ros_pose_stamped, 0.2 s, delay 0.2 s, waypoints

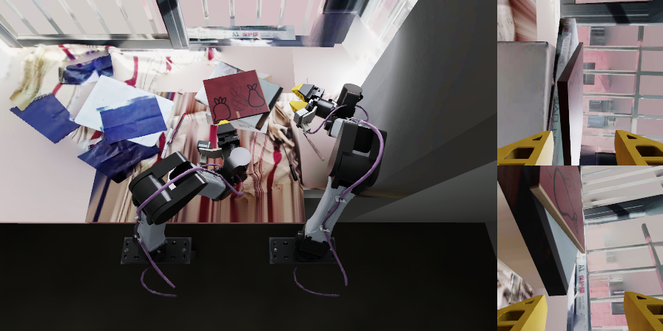R 489 -210 125, 51 85 -12, 19 3 98, 50. L 377 24 114, 96 27 -8, 8 3 100, 37. Camera -38 -43 863, 35 -2 -94, 0 -100 2
right_pose: {position: {x: 0.4894, y: -0.2098, z: 0.1254}, orientation: {x: 0.252, y: 0.706, z: 0.649, w: 0.128}}
right_gripper: {position: 0.0496}
left_pose: {position: {x: 0.3768, y: 0.0240, z: 0.1136}, orientation: {x: 0.443, y: 0.587, z: 0.538, w: 0.413}}
left_gripper: {position: 0.0374}

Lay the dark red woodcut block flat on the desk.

right_pose: {position: {x: 0.4858, y: -0.2040, z: 0.1064}, orientation: {x: 0.272, y: 0.704, z: 0.647, w: 0.110}}
right_gripper: {position: 0.0503}
left_pose: {position: {x: 0.3733, y: 0.0271, z: 0.1017}, orientation: {x: 0.451, y: 0.583, z: 0.537, w: 0.409}}
left_gripper: {position: 0.0365}
